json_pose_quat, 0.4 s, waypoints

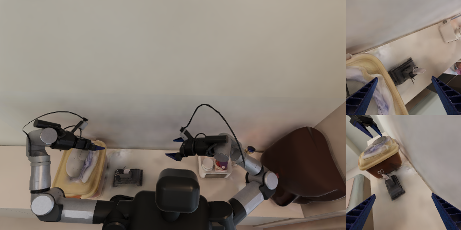R 331 19 329, 17 88 -44, 90 -32 -30, 103. L 317 409 326, 30 -52 -80, -38 -84 40, 103. Camera -88 -20 1283, 55 4 -84, 6 -100 0
{"right": {"position": [0.331, 0.019, 0.329], "rotation": [0.402, -0.736, -0.420, -0.346], "gripper": 0.103}, "left": {"position": [0.317, 0.409, 0.326], "rotation": [0.244, 0.937, -0.149, 0.199], "gripper": 0.103}}

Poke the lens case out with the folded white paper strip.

{"right": {"position": [0.308, 0.162, 0.290], "rotation": [0.391, -0.688, -0.530, -0.305]}, "left": {"rotation": [0.244, 0.937, -0.148, 0.199]}}
